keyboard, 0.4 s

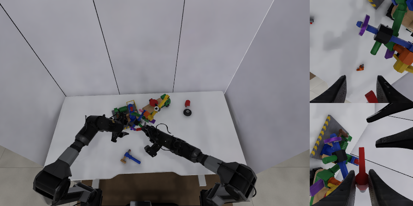R -54 810 383, -68 45 57, -48 -87 12, 15. L -145 825 395, 46 85 26, 33 -44 84, 36. Camera 1071, 0 83 56, 100 1 0

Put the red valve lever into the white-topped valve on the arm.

R> d18 r7 w5 k8 e9 j4 x15 L> d6 f6 w14 i7 e13 j6
